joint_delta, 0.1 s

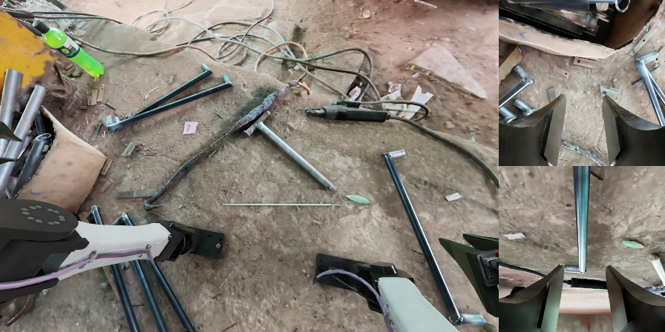R joints -73 71 53 -73 -12 87, 117 -380 118, 19 8 -98, -34 94 1, 46. L joints 66 95 103 -62 -10 -25, 145 597 256, 8 60 -79, 99 4 13, 40. Camera 94 6 551, 28 16 -95, 17 -98 -11

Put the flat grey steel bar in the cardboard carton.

R500500500500500500499 L495465423472488452501
